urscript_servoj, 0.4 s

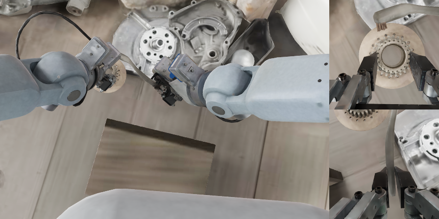R joints 12 69 -99 86 86 -10 12, 454 68 144, 28 50 -82, 87 -49 0, 10. L joints -5 -39 83 -97 -83 28 -25, 476 193 155, 41 -12 -90, -60 -78 -17, 38. Camera 90 20 1186, 28 2 -96, 8 -100 0
servoj([0.2122, 1.2117, -1.7198, 1.4940, 1.5072, -0.1670, 0.2096]) # right
rq_move(229) # right
servoj([-0.0935, -0.6864, 1.4573, -1.6982, -1.4459, 0.4855, -0.4394]) # left
rq_move(160) # left

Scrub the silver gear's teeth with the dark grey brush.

servoj([0.1994, 1.2196, -1.7149, 1.5489, 1.5159, -0.1717, 0.2708]) # right
rq_move(255) # right
servoj([-0.0934, -0.6863, 1.4580, -1.6984, -1.4460, 0.4843, -0.4395]) # left
rq_move(206) # left
